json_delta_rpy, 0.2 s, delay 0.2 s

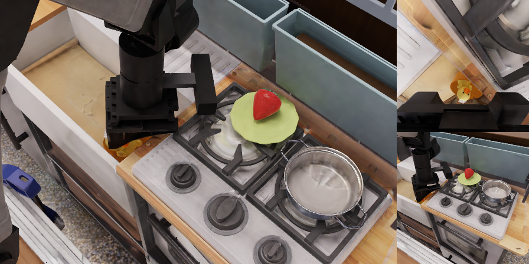R 263 107 -29, -9 5 -99, -63 -78 2, 41. Camera 56 -281 598, 40 39 -83, 70 -71 0

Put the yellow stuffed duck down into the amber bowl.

{"arm": {"position": {"x": 3.5, "y": 1.2, "z": 16.2}, "rotation": {"roll": 0.1, "pitch": -0.8, "yaw": 0.2}}}
